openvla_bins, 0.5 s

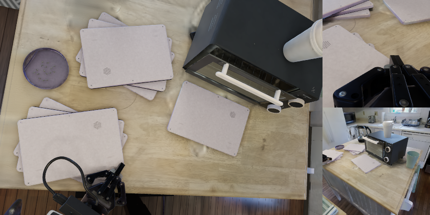R -115 169 673, 42 -66 62, 77 62 15, 2. Camera 735, 26 -8 -96

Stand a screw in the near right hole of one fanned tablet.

128 128 128 128 128 128 42
